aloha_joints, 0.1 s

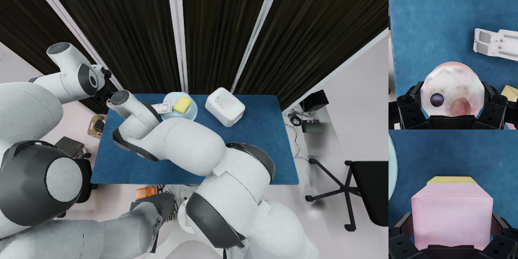R joints 38 39 16 -90 -13 127 120, 440 297 113, 1 0 -100, -96 29 -1, 85. L joints 16 12 7 -116 -2 128 -27, 540 479 206, 0 0 -100, 11 -99 0, 64. Camera 191 11 858, 35 4 -93, 11 -99 0
[0.276, 0.204, 0.129, -2.025, -0.036, 2.229, -0.473, 0.75, 0.665, 0.676, 0.277, -1.563, -0.219, 2.216, 2.095, 1.00]

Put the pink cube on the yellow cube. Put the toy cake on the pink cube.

[0.278, 0.204, 0.127, -2.025, -0.037, 2.229, -0.473, 0.28, 0.659, 0.627, 0.284, -1.561, -0.202, 2.166, 2.108, 1.00]
